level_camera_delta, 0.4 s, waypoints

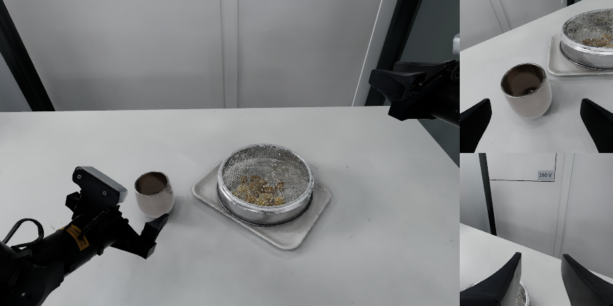R 229 192 397, -49 5 87, 87 1 49, 40. L -171 405 337, 36 42 83, 86 21 -47, 99. Camera 488, -1 65 76, 100 2 0

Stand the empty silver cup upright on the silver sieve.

R500500500500500500501 L491520512493487478501
